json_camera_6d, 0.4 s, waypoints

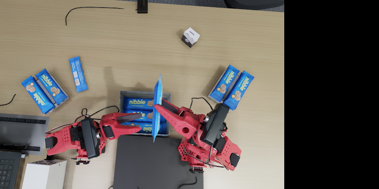R 41 24 401, -84 -54 -2, -18 32 -93, 36. L -12 61 427, 96 -26 -7, -4 -38 92, 51. Camera 700, 0 -25 -97
{"right": {"position": [0.041, 0.024, 0.401], "rotation": [-0.506, 0.780, 0.369, -0.181, 0.322, -0.929], "gripper": 0.036}, "left": {"position": [-0.012, 0.061, 0.427], "rotation": [0.268, 0.885, 0.381, -0.042, -0.385, 0.922], "gripper": 0.051}}

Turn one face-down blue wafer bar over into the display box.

{"right": {"position": [0.035, 0.037, 0.399], "rotation": [-0.472, 0.816, 0.335, -0.116, 0.319, -0.941], "gripper": 0.029}, "left": {"position": [-0.013, 0.060, 0.419], "rotation": [0.294, 0.900, 0.322, 0.022, -0.343, 0.939], "gripper": 0.052}}
